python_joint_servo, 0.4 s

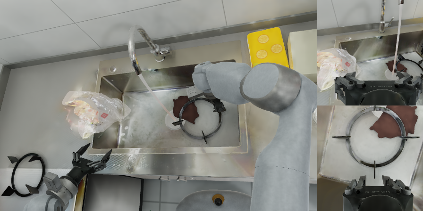R joints 17 82 -104 63 41 -25 -42, 511 -80 98, 0 0 -100, 97 25 0, 40. L joints 128 -72 -74 -136 -29 31 30, 303 342 331, 79 -21 -57, -25 -97 0, 102. Camera 140 -212 1169, 33 34 -88, 4 -94 -35
right.servo_j([0.291, 1.433, -1.821, 1.094, 0.719, -0.435, -0.738])
right.gripper.move(0.040)
left.servo_j([2.242, -1.254, -1.299, -2.379, -0.500, 0.539, 0.529])
left.gripper.move(0.102)

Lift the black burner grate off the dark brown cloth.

right.servo_j([0.269, 1.427, -1.799, 1.078, 0.697, -0.438, -0.747])
